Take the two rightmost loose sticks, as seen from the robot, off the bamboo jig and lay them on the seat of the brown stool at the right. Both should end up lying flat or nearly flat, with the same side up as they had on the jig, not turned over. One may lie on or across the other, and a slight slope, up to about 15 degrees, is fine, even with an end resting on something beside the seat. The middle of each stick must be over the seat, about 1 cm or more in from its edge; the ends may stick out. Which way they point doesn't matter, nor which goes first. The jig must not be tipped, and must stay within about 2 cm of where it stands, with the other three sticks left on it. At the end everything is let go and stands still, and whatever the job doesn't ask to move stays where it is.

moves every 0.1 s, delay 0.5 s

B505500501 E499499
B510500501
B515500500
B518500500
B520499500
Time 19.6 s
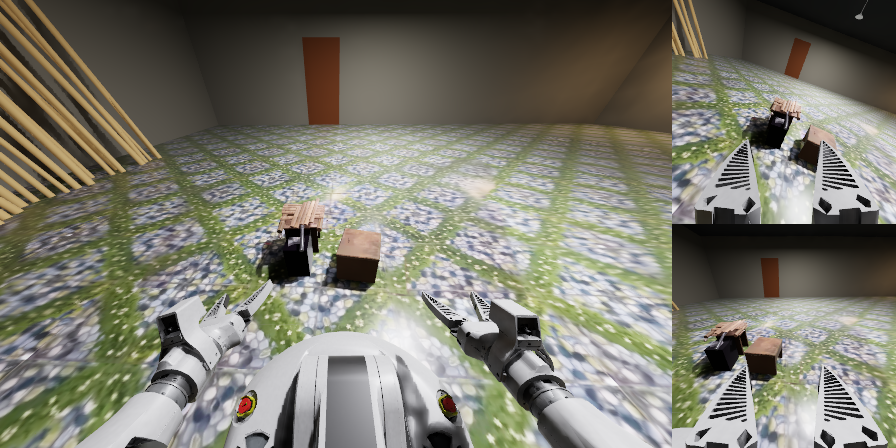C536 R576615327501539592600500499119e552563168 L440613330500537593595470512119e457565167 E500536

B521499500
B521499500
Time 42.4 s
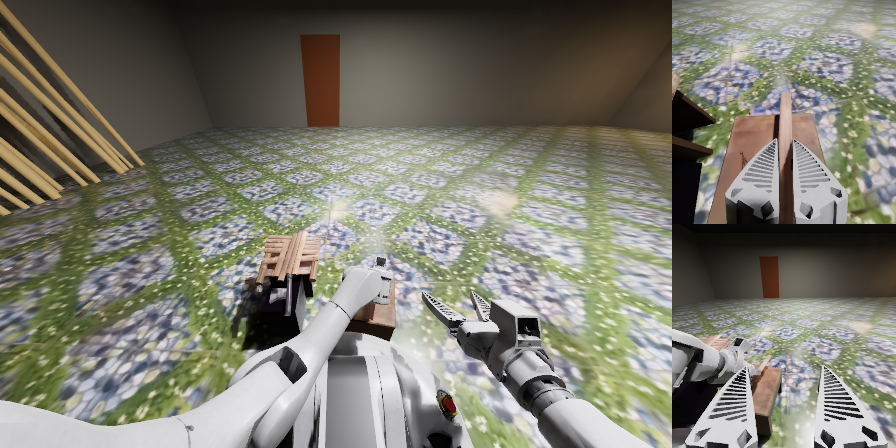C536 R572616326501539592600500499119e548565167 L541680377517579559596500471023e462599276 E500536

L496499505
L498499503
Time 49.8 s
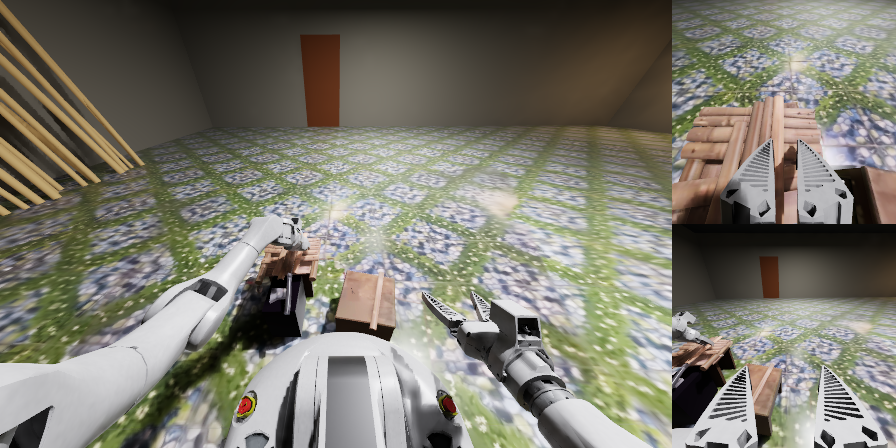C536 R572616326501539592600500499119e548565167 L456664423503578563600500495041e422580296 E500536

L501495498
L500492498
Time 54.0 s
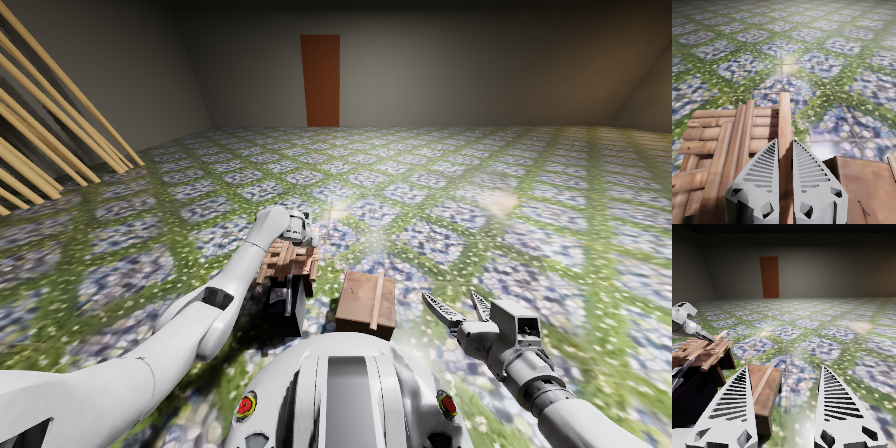C536 R572616326501539592600500499119e548565167 L474653412506579561599501489023e426586292 E500536

L559515464499507500490
L553525468499505500490
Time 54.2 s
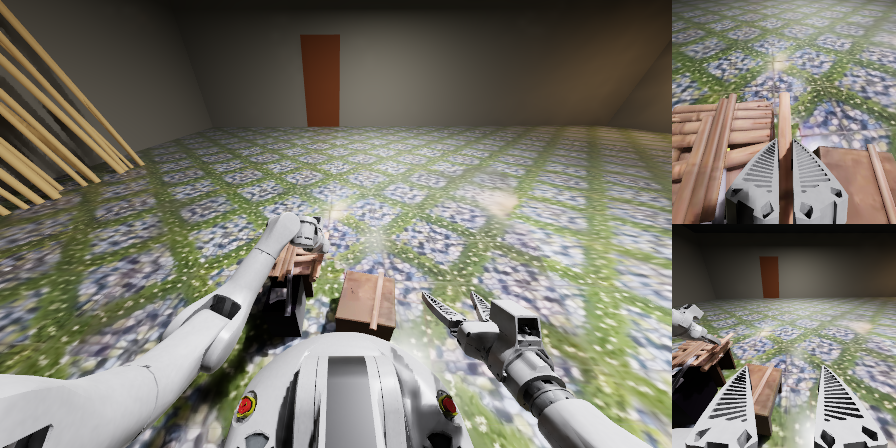C536 R572616326501539592600500499119e548565167 L485654406508579561599501485023e431589290 E500536

L550533471499504499490
L539544477
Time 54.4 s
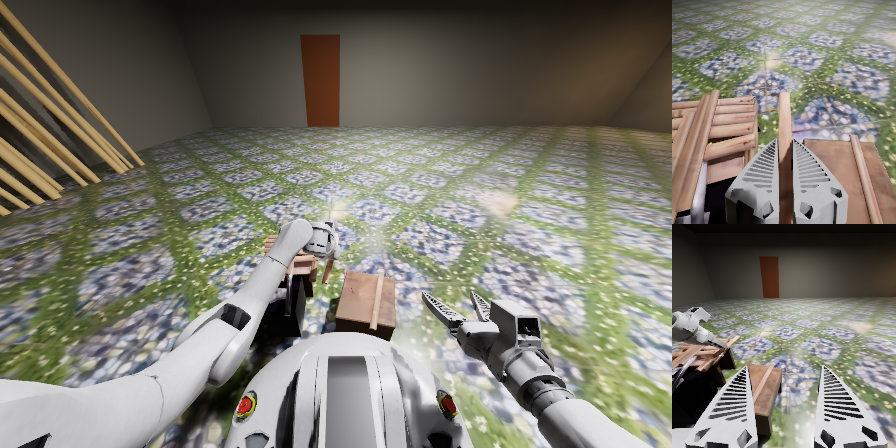C536 R572616326501539592600500499119e548565167 L497655399511579560598501481023e436592288 E500536

L531549482
L520546488e517506491
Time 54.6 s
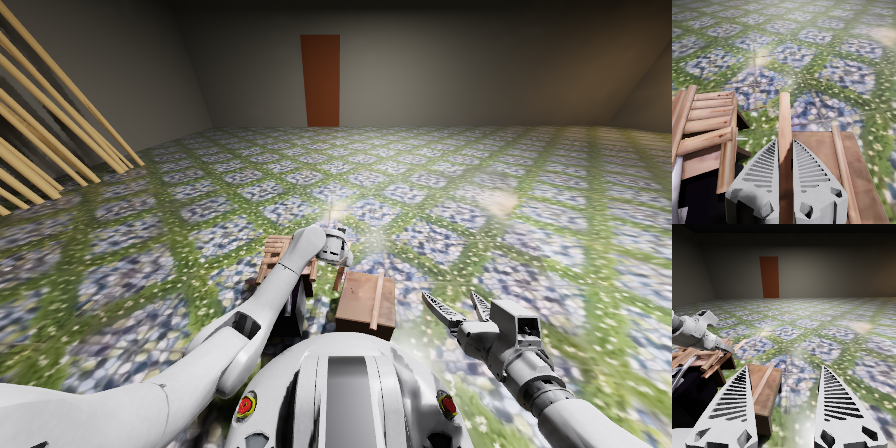C536 R572616326501539592600500499119e548565167 L509659391514580558597501475023e441594286 E500536

L513541492e515504492
L511532492
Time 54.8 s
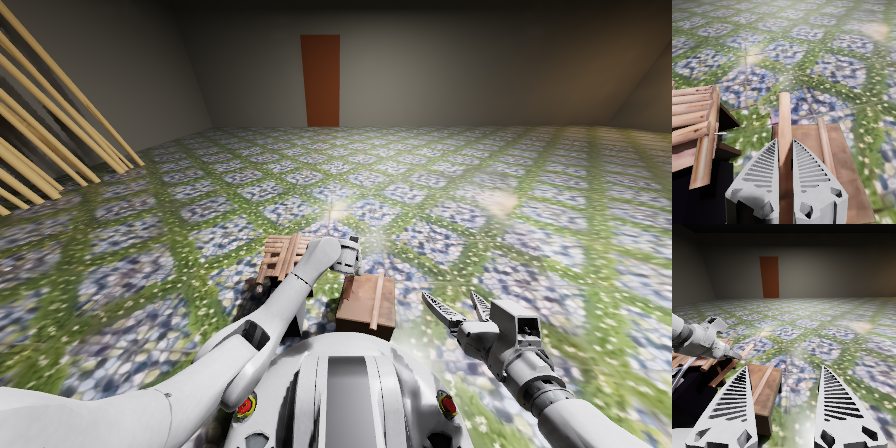C536 R572616326501539592600500499119e548565167 L520665385516580558596501472023e445596284 E500536

L507522495
L504514498
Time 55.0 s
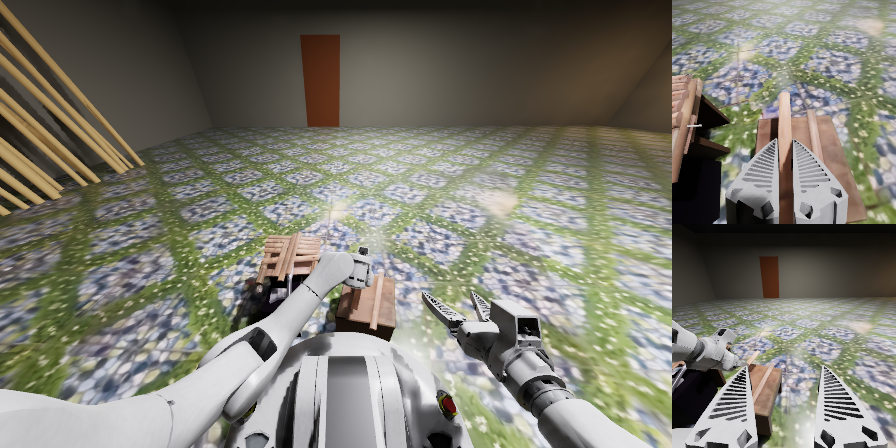C536 R572616326501539592600500499119e548565167 L526675382516580557596501472023e448597283 E500536

L503511499
L502506501
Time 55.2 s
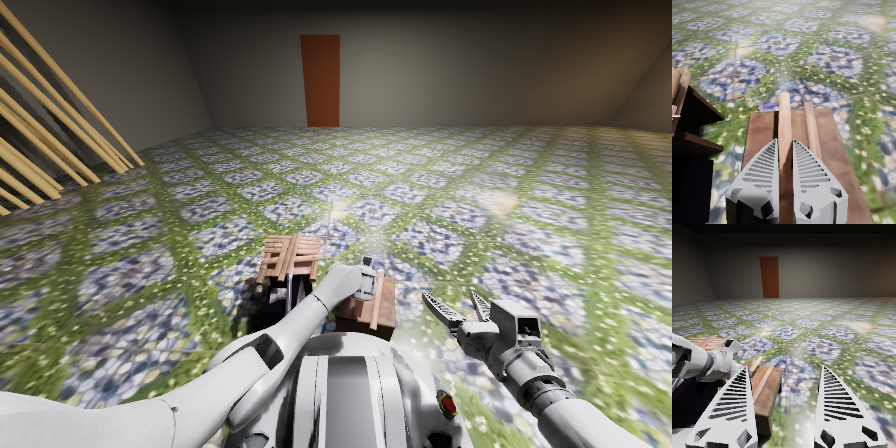C536 R572616326501539592600500499119e548565167 L529683380516580557596501472023e451597281 E500536

L502501502
L501499502
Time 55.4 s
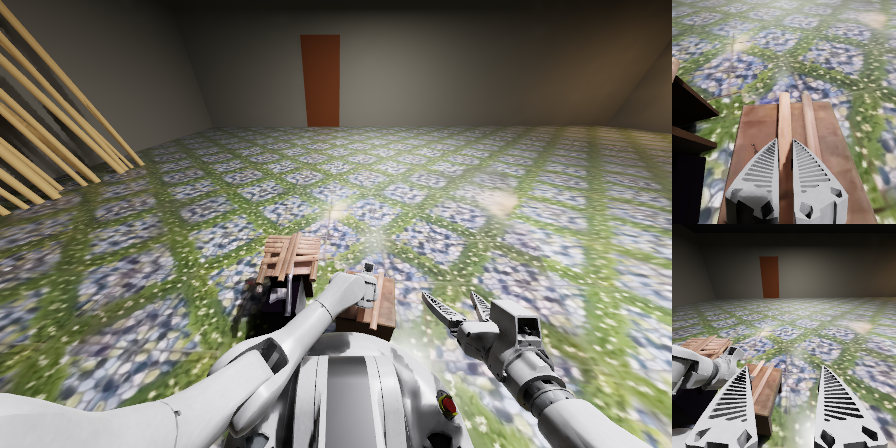C536 R572616326501539592600500499119e548565167 L530688379516581557596501472023e452598281 E500536

hold
hold
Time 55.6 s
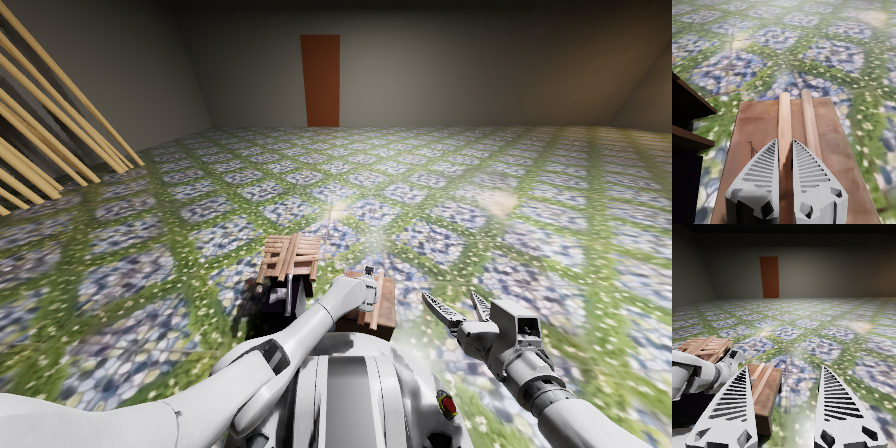C536 R572616326501539592600500499119e548565167 L530691378516581557596501472023e453598281 E500536

hold
L501499501500500500520
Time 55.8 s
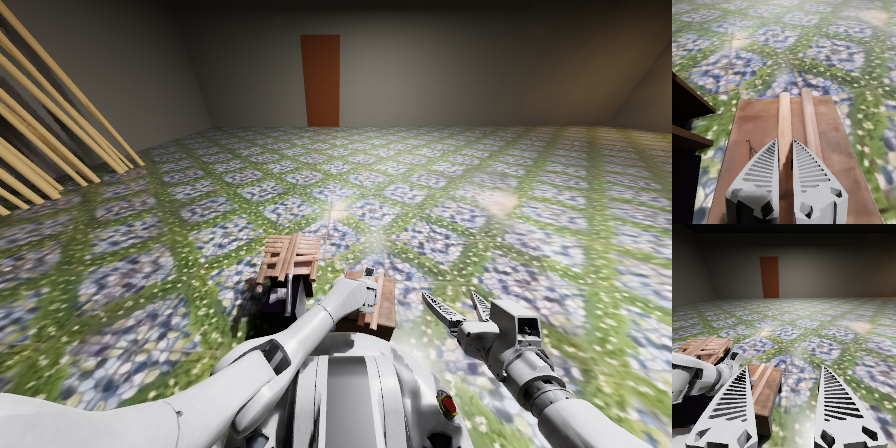C536 R572616326501539592600500499119e548565167 L530691378516581557596501472023e453597281 E500536

L500499501500500500520
L500495499500500500514
L499492497
L496484492
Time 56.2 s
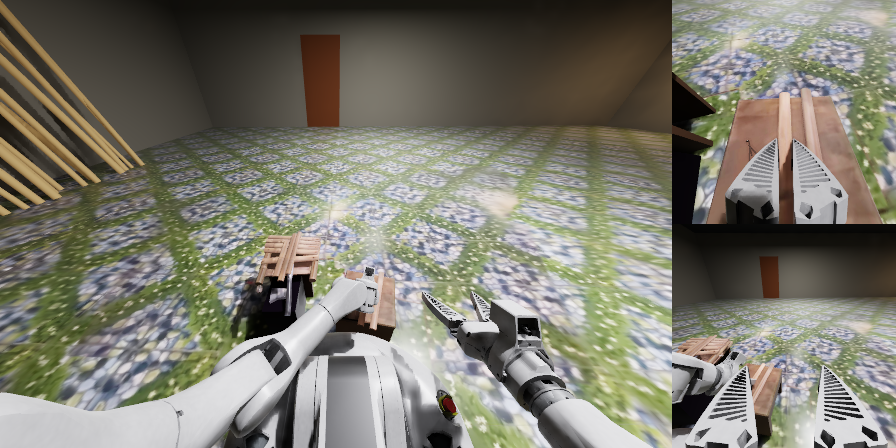C536 R572616326501539592600500499119e548565167 L531691379516581557596500472023e453597281 E500536

L495478489
L495473487
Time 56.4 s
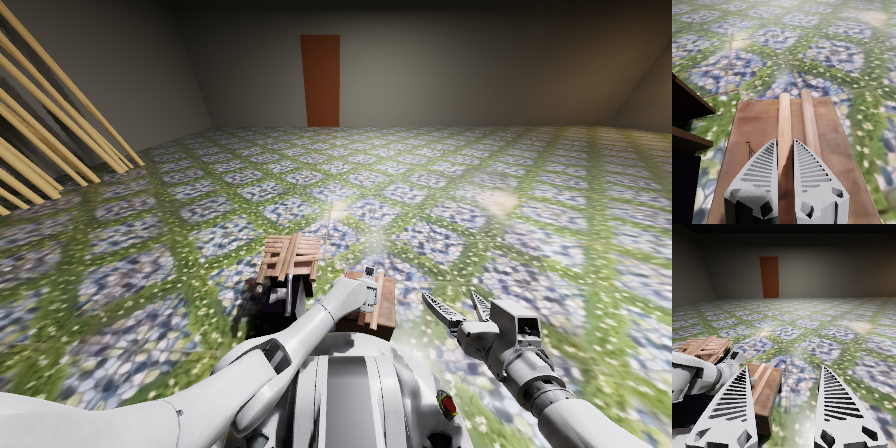C536 R572616326501539592600500499119e548565167 L531691379516580557596500472039e453597281 E500536

L495471486
L496477488
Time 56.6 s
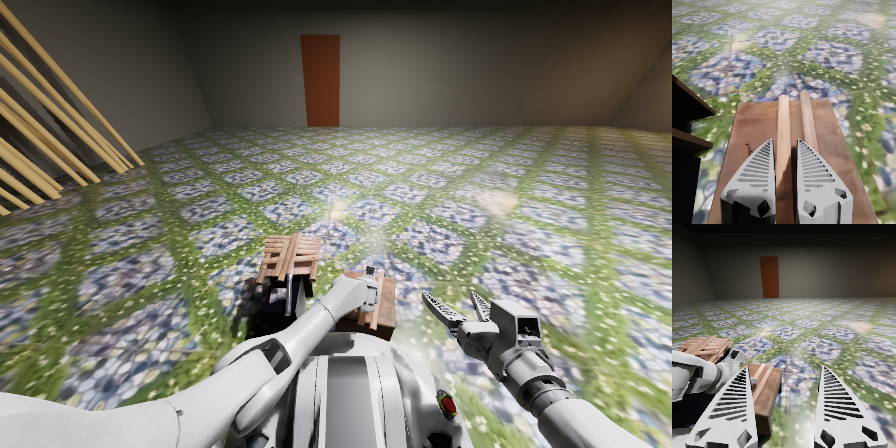C536 R572616326501539592600500499119e548565167 L531688379517580558596500472041e453598281 E500536

L498484490
L499493493e505505490
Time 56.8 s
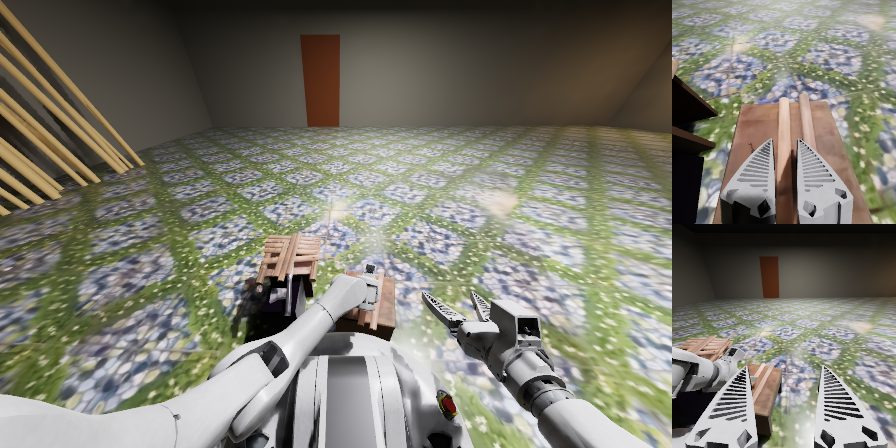C536 R572616326501539592600500499119e548565167 L531683377517580558596500472041e452599279 E500536

L500499496e505503493
L503502495
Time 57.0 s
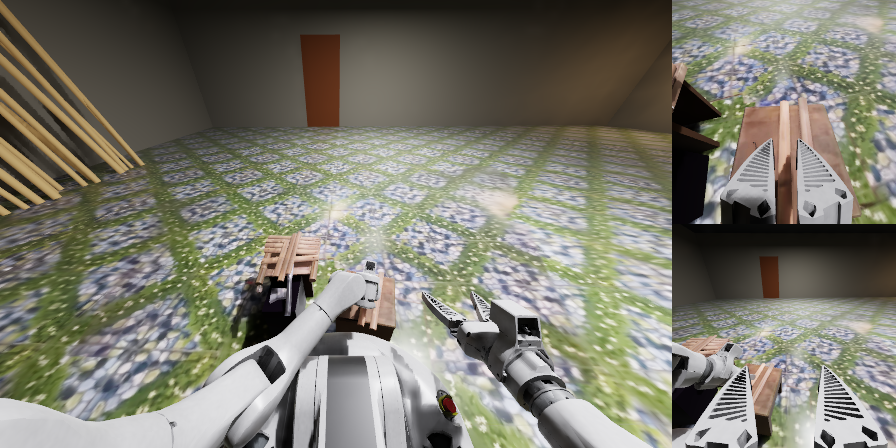C536 R572616326501539592600500499119e548565167 L530677375516580558596500472041e451600277 E500536

L501501498
L500501498
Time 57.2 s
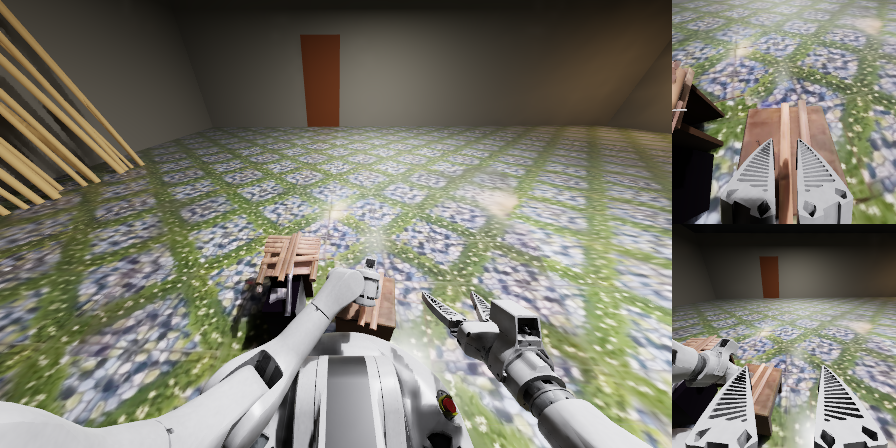C536 R572616326501539592600500499119e548565167 L529673374516580558596501472041e451601275 E500536

L500501498
hold
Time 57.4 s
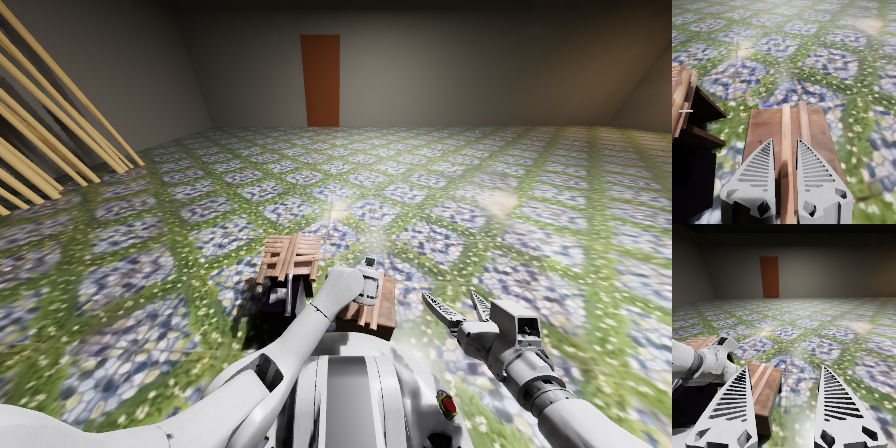C536 R572616326501539592600500499119e548565167 L529673373516580558596501472041e451602274 E500536

hold
hold
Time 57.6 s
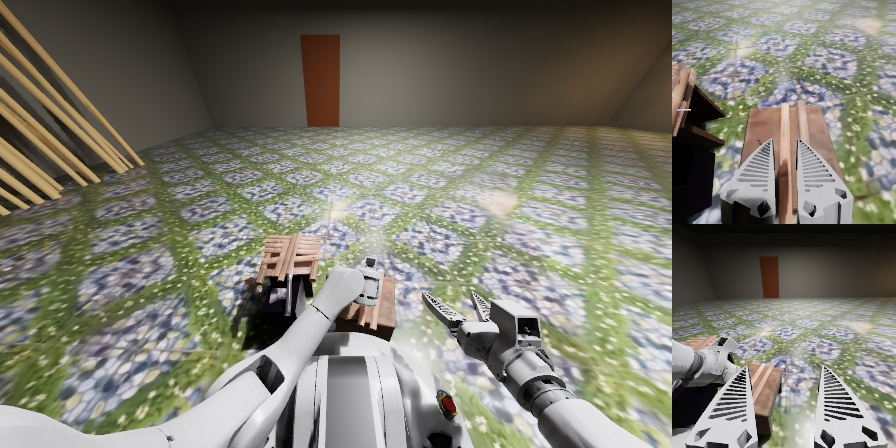C536 R572616326501539592600500499119e548565167 L529673373516580557596501472041e452602273 E500536

hold
hold
hold
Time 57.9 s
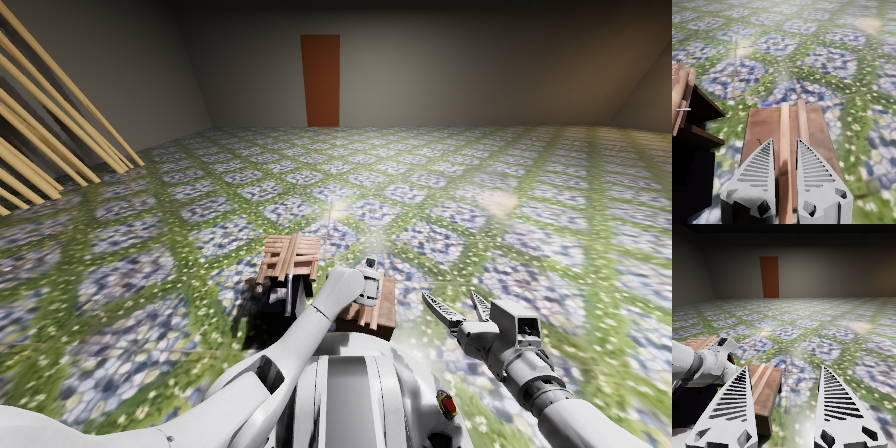C536 R572616326501539592600500499119e548565167 L529673373516580557596501472041e452602273 E500536

hold
hold
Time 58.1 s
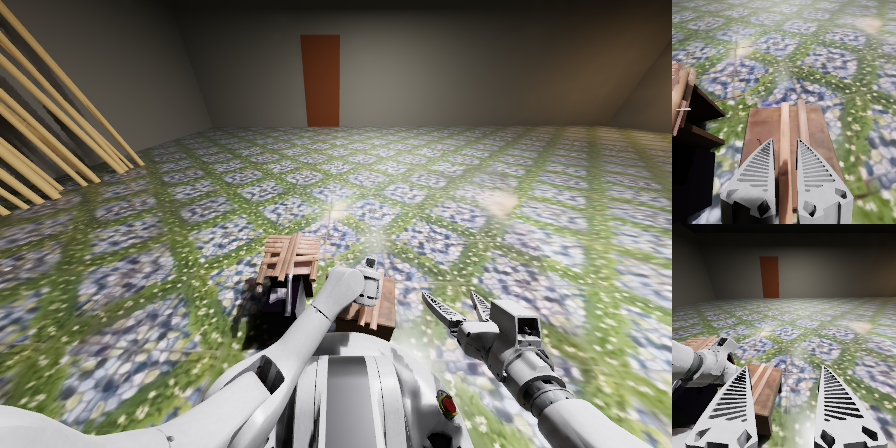C536 R572616326501539592600500499119e548565167 L529673373516580557596501472041e452602273 E500536

hold
hold
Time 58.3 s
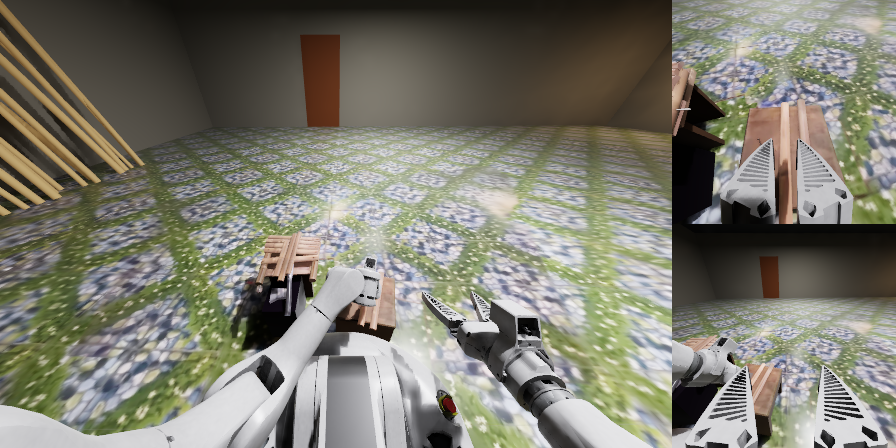C536 R572616326501539592600500499119e548565167 L529673373516580557596501472041e452602273 E500536

hold
hold
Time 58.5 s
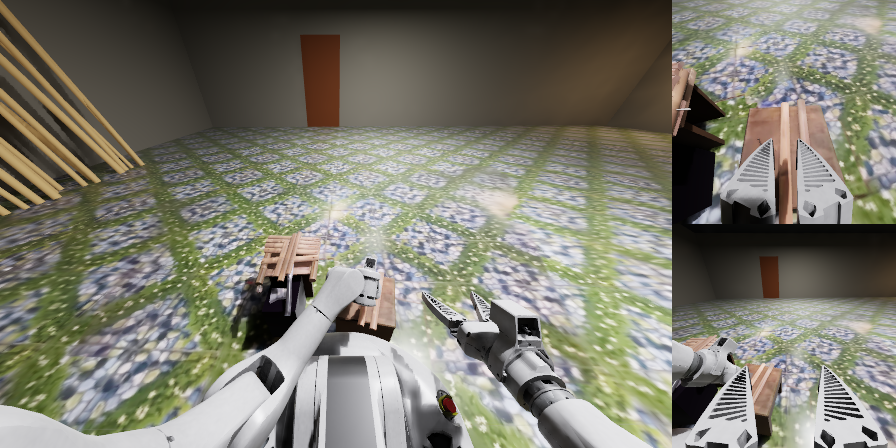C536 R572616326501539592600500499119e548565167 L529673373516580557596501472041e452602273 E500536

hold
hold
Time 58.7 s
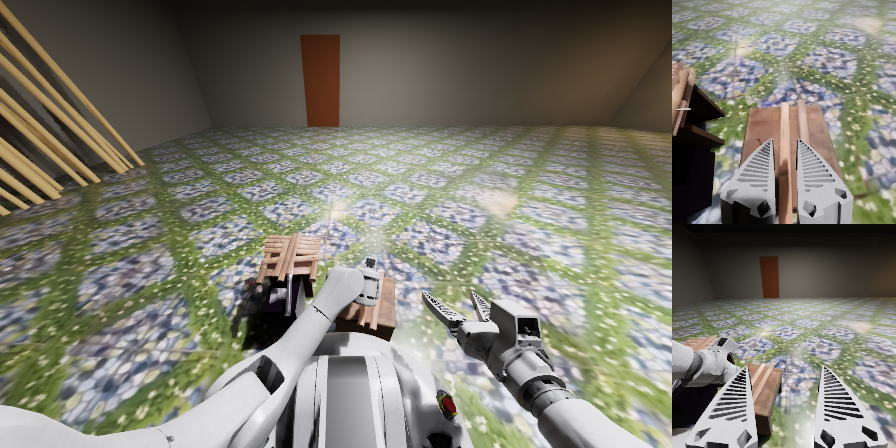C536 R572616326501539592600500499119e548565167 L529673373516580557596501472041e452602273 E500536

done
